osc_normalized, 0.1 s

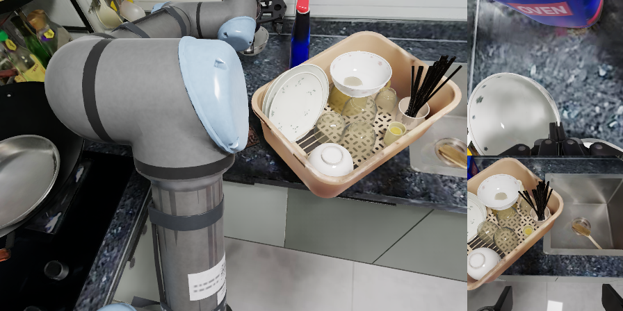R 369 -307 428, 50 2 -87, 3 -100 0, 88. L 794 188 122, 31 8 -95, -93 -20 -32, 3. Camera 52 -4 761, 49 21 -85, 21 -97 -12

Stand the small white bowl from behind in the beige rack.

[0.000, 0.000, 0.000, 0.000, 0.000, 0.000, -1.00, -0.081, -0.007, 0.099, -0.003, 0.000, -0.021, 1.00]
